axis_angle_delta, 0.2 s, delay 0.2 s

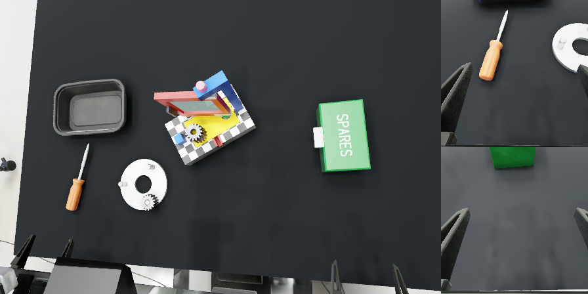R 141 -334 136, 89 0 -46, -1 -100 -1, 94. L 148 329 154, 90 -1 -44, -2 -100 -3, 94. Camera 299 -196 730, 11 22 -97, 2 -97 -22

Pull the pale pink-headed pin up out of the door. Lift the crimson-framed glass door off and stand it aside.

right position: 4.8 3.9 2.6; rotation: 0.24 0.12 0.96 14.1; gripper: 4.4
left position: 5.4 -4.1 1.5; rotation: 0.03 0.38 -0.92 18.9; gripper: 6.0
